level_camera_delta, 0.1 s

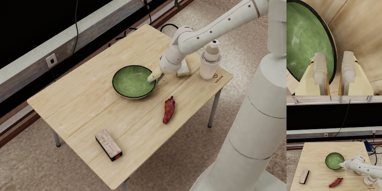R 48 984 878, -50 87 -1, 87 50 2, 33. Camera 1027, 0 78 63, 100 0 0

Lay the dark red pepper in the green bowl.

R511483501500500500501
